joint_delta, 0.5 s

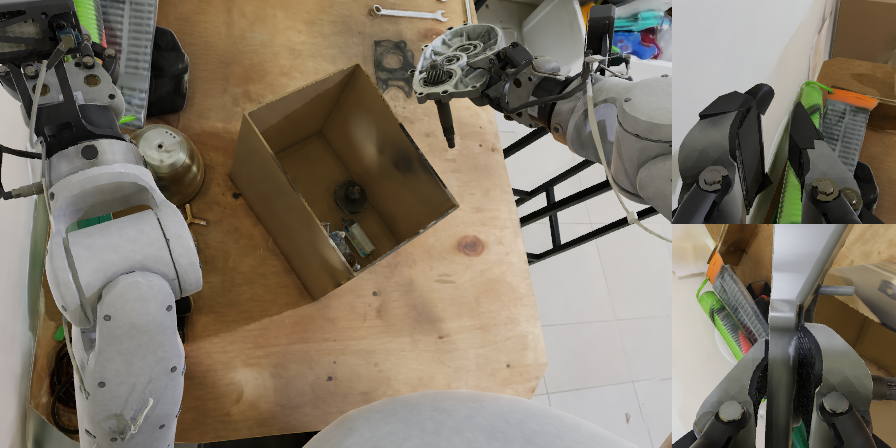R joints 16 -28 0 -120 110 45 -41, 508 -168 373, 73 25 -63, -48 -46 -74, 13. L joints 81 -92 -87 -134 105 14 -46, 487 304 419, 95 31 0, 31 -95 0, 7. Camera 151 192 848, 29 -30 -91, -9 -96 28

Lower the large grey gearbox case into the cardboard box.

R535322467538698432288487 L500500500500500500500499
